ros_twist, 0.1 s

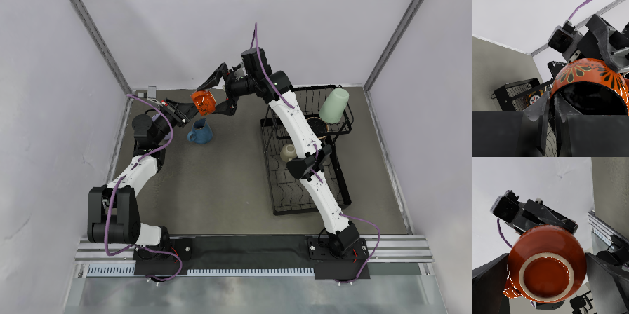R 400 130 331, 12 92 -38, -29 -33 -90, 81. L 404 166 301, 77 -62 15, -42 -33 84, 5. Camera -154 20 962, 48 3 -88, 0 -100 -3

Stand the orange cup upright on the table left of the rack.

right_twist: {linear: {x: -0.001, y: 0.001, z: 0.004}, angular: {x: 0.00, y: 0.00, z: 0.00}}
right_gripper: {position: 0.085}
left_twist: {linear: {x: 0.000, y: 0.000, z: 0.000}, angular: {x: 0.00, y: 0.00, z: 0.00}}
left_gripper: {position: 0.000}
